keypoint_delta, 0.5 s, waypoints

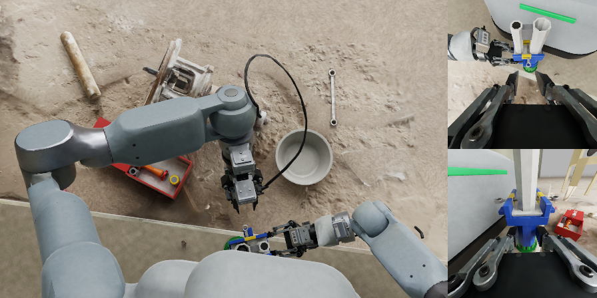R 82 1329 28, -93 30 -20, -22 -2 98, 34. L 52 1214 115, 12 82 -56, -98 0 -21, 35. Camera 1551, 0 98 21, 100 0 0

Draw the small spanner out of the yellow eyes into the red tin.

R500500500493499533507500467 L498534476495502501503503504
